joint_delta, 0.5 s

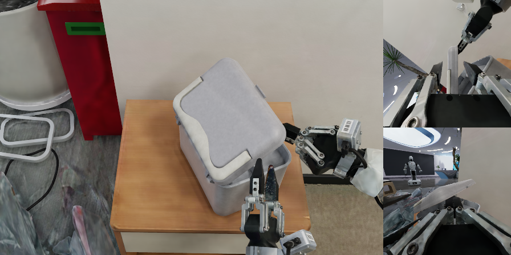R joints -5 75 3 57 31 -12 -46, 764 37 654, 50 86 3, 86 -50 7, 0. L joints 9 -57 43 -99 -8 37 -48, 683 53 640, 94 -9 33, 22 -56 -80, 47. Camera 301 195 1263, 60 -3 -80, -2 -100 2

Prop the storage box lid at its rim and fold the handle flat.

L489493517514500499487501
